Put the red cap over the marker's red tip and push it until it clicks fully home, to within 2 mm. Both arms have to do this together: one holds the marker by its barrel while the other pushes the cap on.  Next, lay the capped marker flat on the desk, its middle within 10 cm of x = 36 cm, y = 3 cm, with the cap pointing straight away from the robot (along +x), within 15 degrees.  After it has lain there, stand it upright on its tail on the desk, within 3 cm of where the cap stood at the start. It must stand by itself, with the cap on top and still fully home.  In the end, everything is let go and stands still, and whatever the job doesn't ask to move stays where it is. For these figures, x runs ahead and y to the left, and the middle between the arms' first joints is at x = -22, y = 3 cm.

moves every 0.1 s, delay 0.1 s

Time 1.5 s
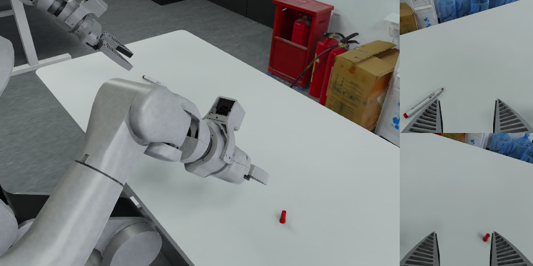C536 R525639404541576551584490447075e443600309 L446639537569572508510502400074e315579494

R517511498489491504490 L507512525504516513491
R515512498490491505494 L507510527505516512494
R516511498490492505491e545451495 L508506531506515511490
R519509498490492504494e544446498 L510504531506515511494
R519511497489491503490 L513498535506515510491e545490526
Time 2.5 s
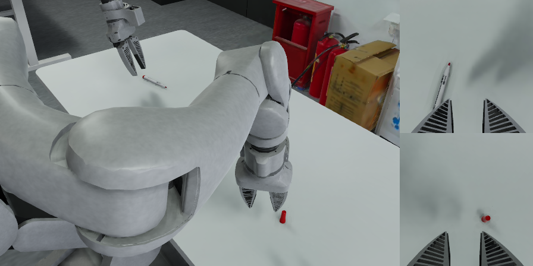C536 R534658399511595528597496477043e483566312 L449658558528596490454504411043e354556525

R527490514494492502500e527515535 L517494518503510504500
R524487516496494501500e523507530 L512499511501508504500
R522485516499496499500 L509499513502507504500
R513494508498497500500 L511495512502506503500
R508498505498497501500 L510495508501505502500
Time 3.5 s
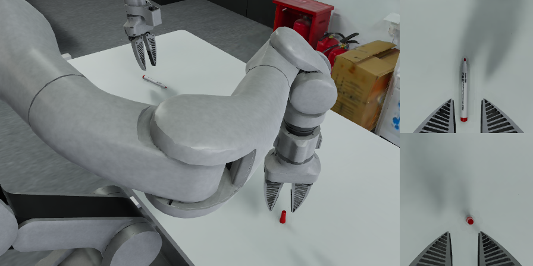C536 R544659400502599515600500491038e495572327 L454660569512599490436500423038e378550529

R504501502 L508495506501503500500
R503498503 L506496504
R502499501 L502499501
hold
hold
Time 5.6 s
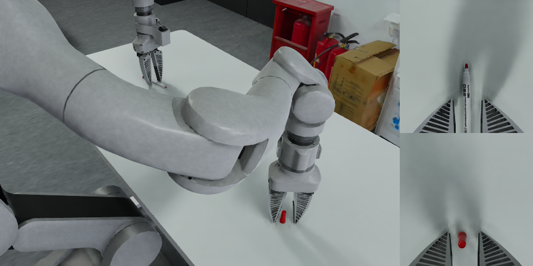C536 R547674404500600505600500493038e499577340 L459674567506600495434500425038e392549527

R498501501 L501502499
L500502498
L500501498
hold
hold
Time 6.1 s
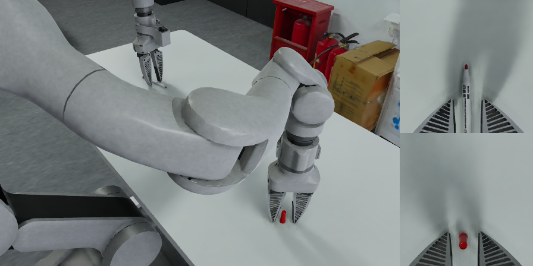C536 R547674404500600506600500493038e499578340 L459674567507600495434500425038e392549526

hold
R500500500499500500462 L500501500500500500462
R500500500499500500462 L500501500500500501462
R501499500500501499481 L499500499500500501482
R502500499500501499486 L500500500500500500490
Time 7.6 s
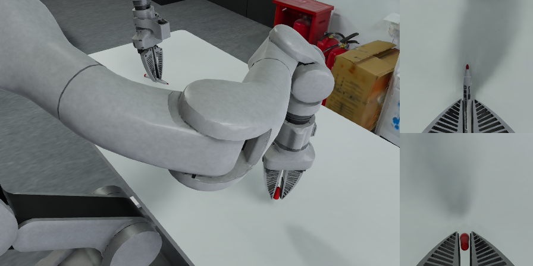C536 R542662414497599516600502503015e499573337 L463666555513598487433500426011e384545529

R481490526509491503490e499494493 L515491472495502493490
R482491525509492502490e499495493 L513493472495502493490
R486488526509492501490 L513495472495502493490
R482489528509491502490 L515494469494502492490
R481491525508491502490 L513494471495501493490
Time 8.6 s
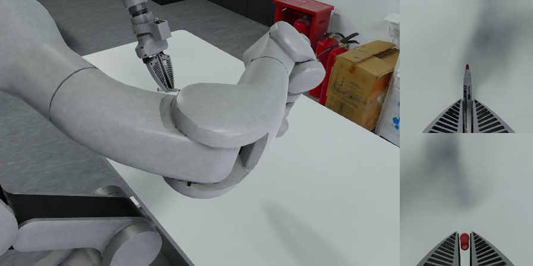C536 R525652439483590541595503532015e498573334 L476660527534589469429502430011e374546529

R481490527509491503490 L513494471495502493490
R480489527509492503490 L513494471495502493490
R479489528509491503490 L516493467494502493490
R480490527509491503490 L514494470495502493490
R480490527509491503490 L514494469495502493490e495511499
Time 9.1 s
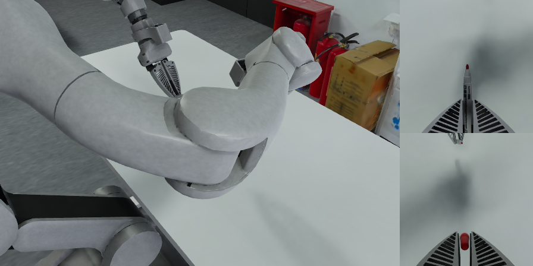C536 R517647453473582551589500547015e498576337 L483657511543581459427504432011e372548529

R479489529509491503490 L515493467494502492490
R480489527509491502490 L510498467494502494490
R482490523508492502490 L510497472495502494490
R485492519506494502490 L511494478496501495490
R488493516505495502490 L510495481497501496490
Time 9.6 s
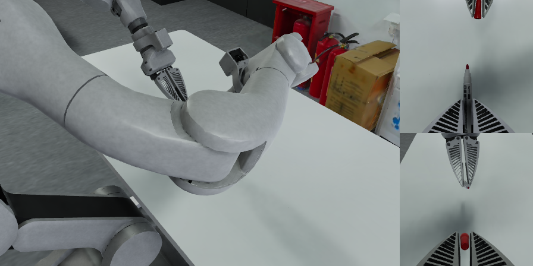C536 R509642465463573557581495558015e499579342 L488655497550572451425506434011e371553529

R490494513505495502490 L509495485498501496490
R492496511504496501490 L507495487498501496490
R493498508502498501490 L505496491498501497490
R494498506502498501490 L505496493
R495498505 L505497494499500498490
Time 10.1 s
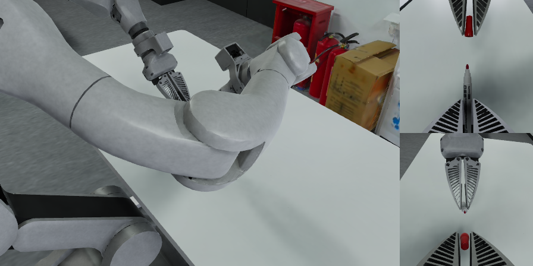C536 R505640470458569560578493562015e499581346 L491654490552567447425507435011e371555528

R495499505501498500490 L505496494
R495499505501498500490e503495502 L505497494499500498490
R496498504502498500490e504494502 L505496495
R500493506503499500490 L504497495499500498490
R500496504 L504497497e499506499
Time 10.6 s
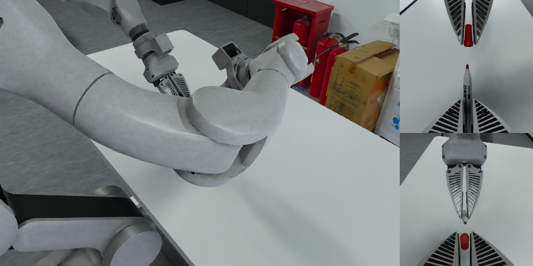C536 R503639472456567560576492565015e499581347 L492654488554565447425508435011e371555528

R499499502 L503497499
R499499502 L499502499
R499499501 L499502500
R498499501
R498499501
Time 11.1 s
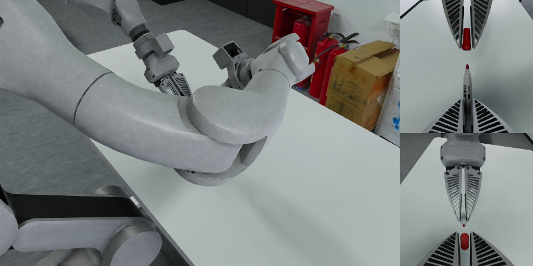C536 R503639473456567560576491565015e499581347 L493653487554564446425509434011e371557528

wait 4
R497500503
R495501506
R493504509
R492507510
R492509509
R494512508
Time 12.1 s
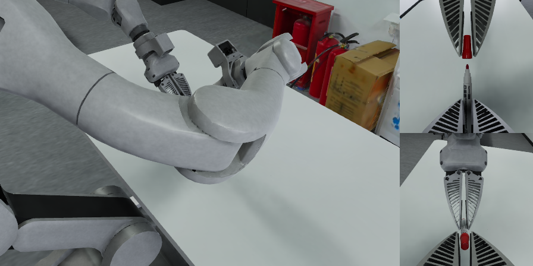C536 R500640477456566561576491565015e499582349 L493653487554564446425509434011e371557528

R494513507
R494512507 L500499498
R495511506 L500499498
R496510506
R498507504
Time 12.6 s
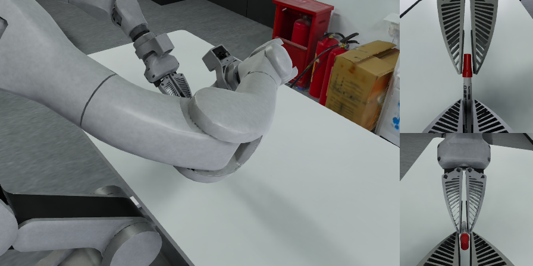C536 R497644481456566561576491565015e498584352 L493653487554565446425509435011e371557528

R499506503
R499506503
R499506502e502498502
R499505501e502497501
R501502500 L502496498
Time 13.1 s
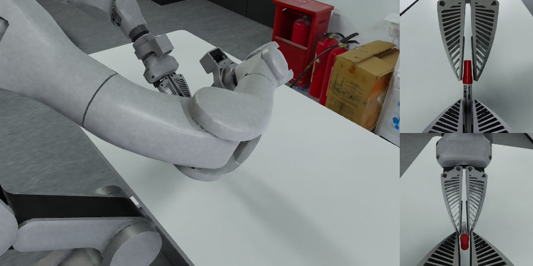C536 R496647482456566560576491565015e498585353 L492654488554565447425508434011e371557528

R502500499 L503495498
R503499498 L503495498
R504498497 L502496498
R504498497 L502497498
R503499497 L501498499
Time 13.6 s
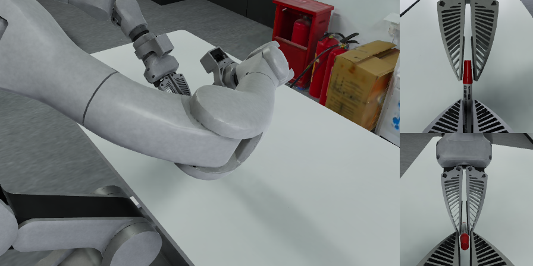C536 R496646482456566561576491565015e499584353 L493654487554565447425508434011e371557528

R502500498
R502500499
R502501499
R502501499
R501501499
R501501499
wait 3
R501501499500500500521
R501501499500500500521
R501501499500500500519
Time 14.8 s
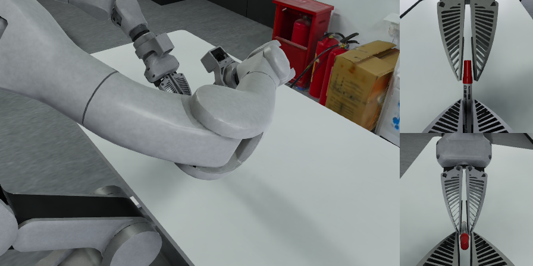C536 R497646482456566561576491565023e499584353 L493653487554564446425509435011e371557528

R499500500500499500505 L500502501
hold
hold
hold
R503494496
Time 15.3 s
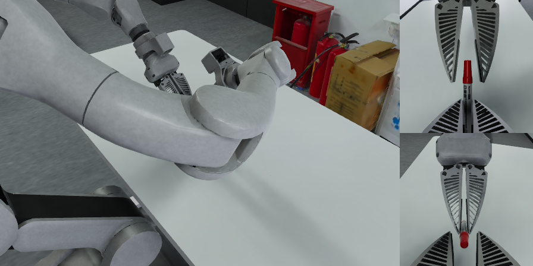C536 R497646481456566560576492565034e499583352 L493653487554564446425509435011e371557528

R507489491
R514485484499503500500 L501501500500498502490
R517483479497506500500 L501502500500495503490
R519492478494511501500 L504502497500490505490
R519499480493515501500 L504504497500487508490
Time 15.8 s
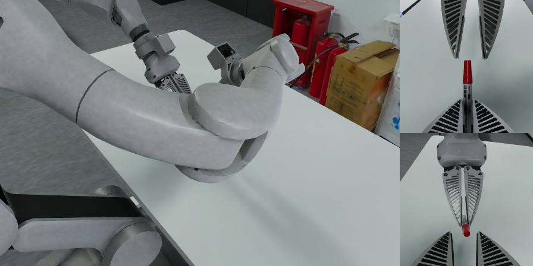C536 R502641475459568560579493561034e500580347 L494654486555566449428506431011e371556528

R518504480492517501500 L505504496500485509490
R516507479491517501500 L505505497500484509490
R516508479491517501500 L504506495500484510490
R515508479491517501500 L504506494500484510490
R515508478490517501500 L504505494500484510490
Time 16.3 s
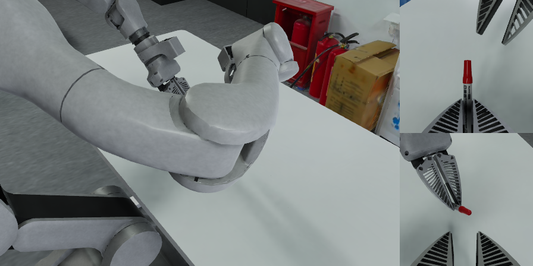C536 R511642466476576560593501536034e499575339 L497656485557574465451496413011e373556528

R515508478490516501500 L504506493501485510490
R515508479491516501500 L504507493501485510490e520516495
R515508480491517501500e499506504 L504506492500485510490e522519494
R513509479491517501500e499508507 L500512490499485511490
R508512479490516502500 L502510491500485510490
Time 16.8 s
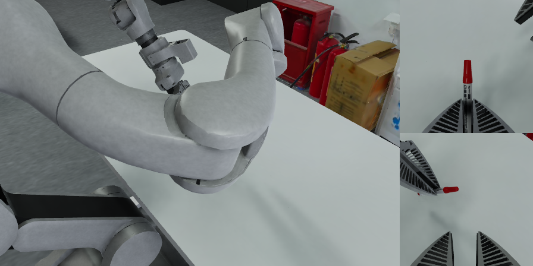C536 R521645455494585552600505503034e500575339 L500659484550585482483490402011e384561526

R510511479490516501500 L504507492500485509490
R511510480491516501500 L505506492500485509490
R509512479491515502500e505497509 L506505493500484509490
R512510480491516502500e508489507 L508505493500484509490
R523501482492517499500 L508504494500485509490e537484490
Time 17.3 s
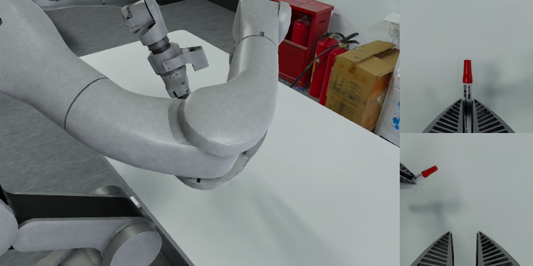C536 R524650446503592538597506477034e500578344 L501662481540592495510490401011e397565521

R524500483492517499500 L508503494500485509490e543457492
R517504484492516500500 L515495502502483507490
R518502486493515500500e508482503 L521489506503482506490
R514499491495511500500e508481500 L518491502502483506490
R517492496498509498500 L518492501502484506490
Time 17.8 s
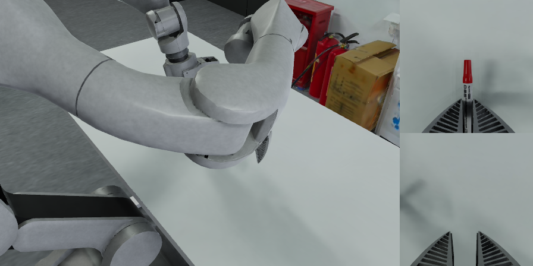C536 R532654437510597522588502452034e503573347 L502667478522597503540494409011e417549514

R509495499499504499500 L514498498501486507490e536472466
R502499499 L512502498501488507490e532481464
Re504486496 L510505497500493505490
R498500500e504484494 L506507497499498503490
R507490504 L500510496498500503490
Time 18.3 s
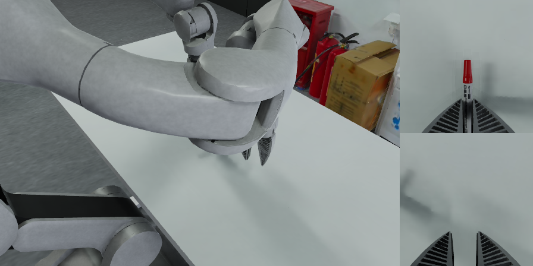C536 R533654435511597519585500447034e505569347 L507668478510599507559500419011e432540499

R504494502 L498509496
L497508496e505497492
R498501500e503485495 L497508497e505496492
Re504483495 L502503499499500500490
R509490506502501498500 L501504499
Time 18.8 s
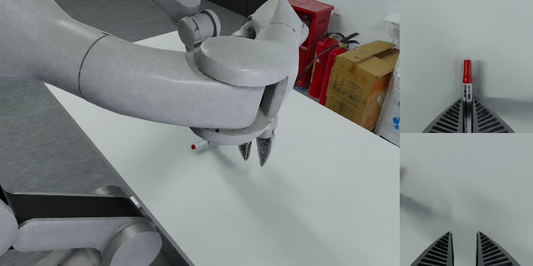C536 R534654435511597519585500447034e506565346 L507672477508600506559500419011e434540496

L498504498
R499503497 L498505497
R499503498e502488496 L498505498
Re502489497 L497504498
R505493504 L498502498
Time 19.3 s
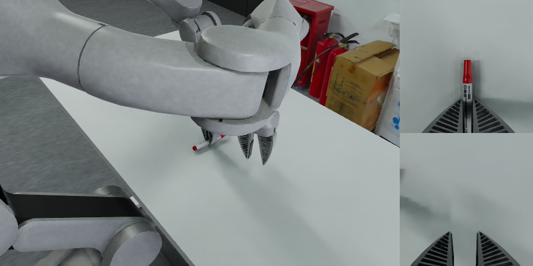C536 R534653435512597520585500447034e506562346 L507673477507600505559500419011e435541495

L498501499
R498504497 L498501499
R498504497 L498501499
L499501499
hold
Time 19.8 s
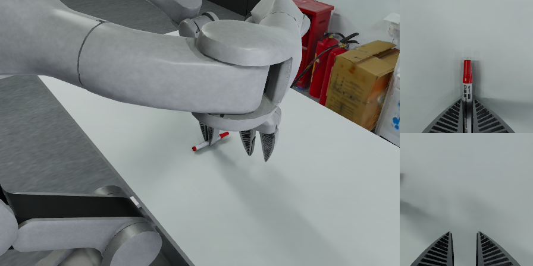C536 R535652436513597520585500447034e507561346 L507674477507600505559500419011e435541495

hold
L500499500500500501525
L500498500500500501525
L499492499501500499521
L499486500
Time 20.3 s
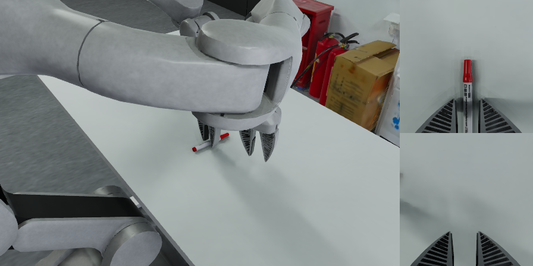C536 R535652436513597520585500447034e507560346 L507673477507600505558500419033e434541495

R495501505500501500500e502493502 L495477510502501496500
R491502510500503500500e503492506 L490471517503503495500
R488497521500505500500 L483476525503505495500
R485499524499505501500 L480483529502506496500e475473524
R483502524499505501500 L479487528501505497500e476474520
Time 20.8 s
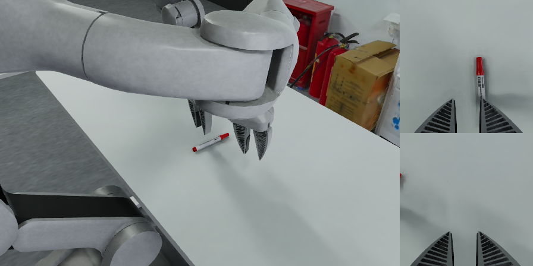C536 R531653440513597518582500442034e508558349 L500665482513599508553500415034e426532505

R482503523499506501500 L483483528502506496500
R479504524499506502500e505492522 L480485528501506497500
R478505524499506502500e505490524 L477487528501506497500
R483497530500506500500 L477488529501507497500
R482500527499506501500 L476488528501507497500e468482515
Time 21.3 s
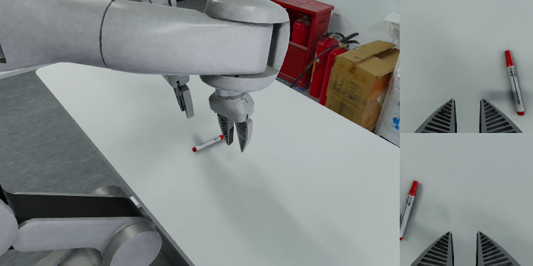C536 R522656451513598515575500434034e510557359 L489659496519598508542499409034e412523516

R479504525499506502500 L476488528501506497500e467483513
R478506523498506502500e501487529 L480485527501506496500
R479503525498506501500e501483532 L478486528501506497500
R482498530500506500500 L477488527501506497500
R488498519500504500500 L487491517500504498500
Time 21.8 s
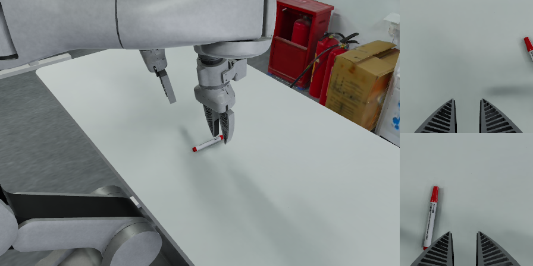C536 R513658463512599511567500426034e510554373 L477655509525597507530500405034e396517523

R489501512499503501500e498488518 L488493514500503499500
R488502513499504501500e498487520 L487493516501504498500
R489498518500504500500 L486493516501503498500e472504506
R490500514 L489493513500502499500
R491501509499502501500 L491496511500502499500
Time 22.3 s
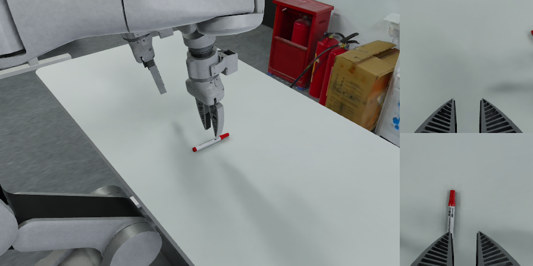C536 R508658470512599510562500422034e509550382 L470652517528596507524500403034e383517526

R491502506e498485513 L494497509
R493502505499502501500e498482513 L495497506500501499500
R497495510 L496497506
R496497507 L496497505500501500500
R494501503500501501500 L496498505
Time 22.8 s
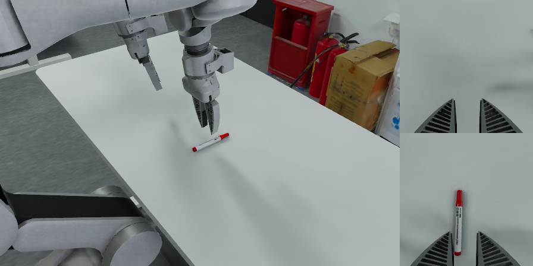C536 R506659473512599509560500420034e508546387 L467651520529595506521499402034e378518526

R495501503e498492507 L496498506501501500500
R494501504500502501500e497491509 L496498506501502499500
R496498506 L497498504
R497499503 L498498502
R498500500 L500498501
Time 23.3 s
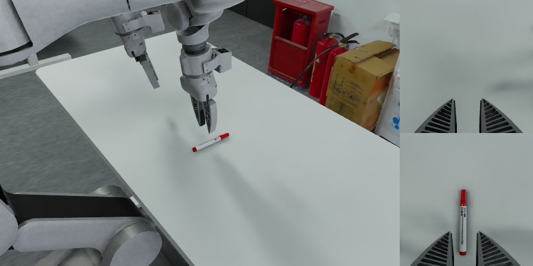C536 R504659475512599509559500419034e507544390 L465650522530595506519500402034e375518527

R498500500
R498500500
hold
hold
hold
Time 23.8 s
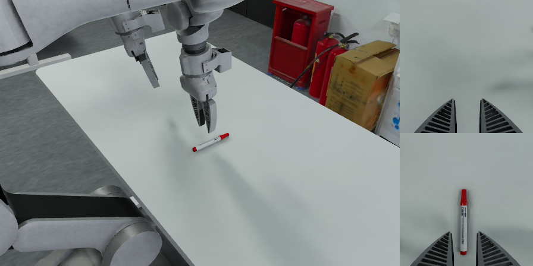C536 R504659475512599509558500419034e506544391 L465650522530595506519500402034e374518527

R506504505498500502500
R513508509496500505500
R515515513495501506500
R513519512495501506500
R507517508497500505500
R500517503498499503500
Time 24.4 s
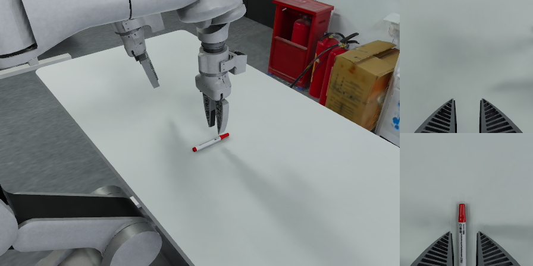C536 R512664479504600502557499418034e501552400 L465650522530595506519500402034e374517527

R497517501499500502500
R497516500499500502500e490521506
R499513499e491520505
R499513495
R500511496
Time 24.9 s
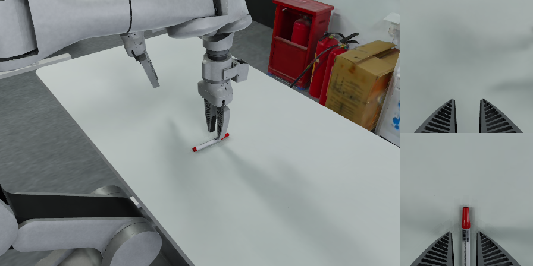C536 R511670481501600501557501418034e497560404 L465650522530595506519500402034e374517527

R500508498
R500507499499499500500
R500508499e491512507
R500508499
R500507496
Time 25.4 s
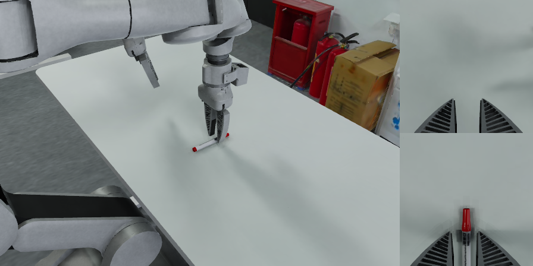C536 R511673481500600501557500418034e495564405 L465650522530595506519500402034e374517527

R501503497
R500502498
R501502498
R502501498e497502503
R502501499
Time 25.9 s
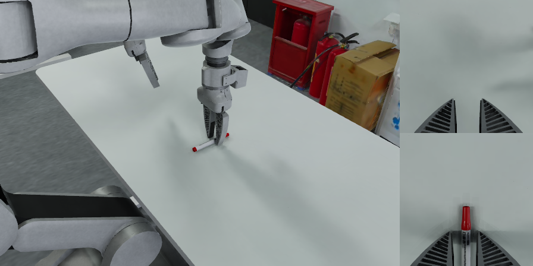C536 R511674480500600500558500418034e494565405 L465650522530595506519500402034e374517527

R501502498e497501503
hold
hold
hold
hold
R500499501500500501466
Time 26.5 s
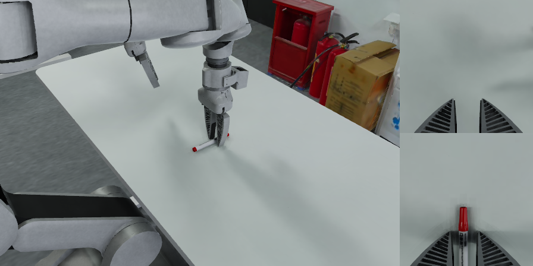C536 R511675480501600500557500418034e494566405 L465650522530595506519500402034e374517527

R500499501500500501466
R498500500500500501484
R498501500500500501490
R500500500500500500490
R500500499500500500490
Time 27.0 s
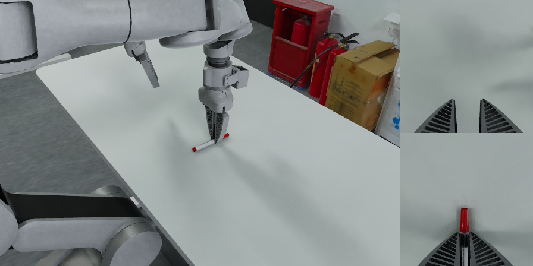C536 R511675480500600500558500418010e494565405 L465650522530595506519500402034e374517527

R500494499500500499490
R502488499501500498490
R505479496505500494490
R510473491508500492490
R519473479511499489490
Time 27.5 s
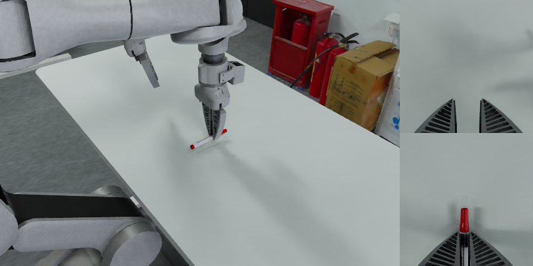C536 R510670479504600504559501419010e500560398 L465650522530595506519500402034e374517527

R523476473512498487490
R515486482508499492490e515473462
R514487483508499493490e510474464
R520481481512498490490
R514486484509499493490
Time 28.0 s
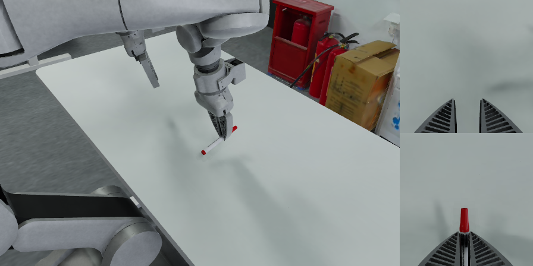C536 R517663469521595521563503422010e510548374 L465650522530595506519500402034e374517527

R514487481509499493490
R519485477511498489490e498490449
R512489481508499493490e497489464
R514484485510499493490
R520483479512497489490
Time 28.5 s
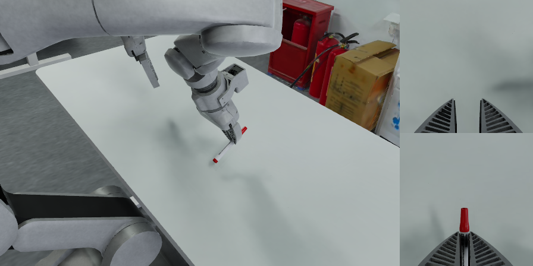C536 R523657459533587536566506426010e510545352 L465650522530595506519500402034e374517527

R513489481508499493490
R513488481509500493490
R518486476512498489490
R513491480508500494490
R514493479509500493490
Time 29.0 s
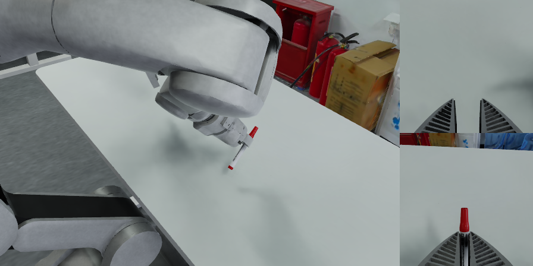C536 R530652448544573552571507430010e500549328 L465650522530595506519500402034e374517527

R516493474512497489490
R516497463513499489490
R519498461513500488490
R518501460513499488490
R519498463513498487490
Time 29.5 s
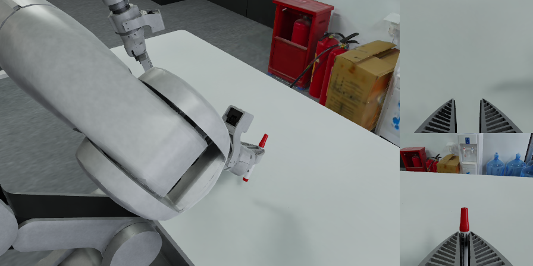C536 R535650434553551568576507436010e483555310 L465650522530595506519500402034e374517527

R520496465513498486490
R512504462512497488490
R506510460512496489490
R503512463510497490490
R495515475505497495490
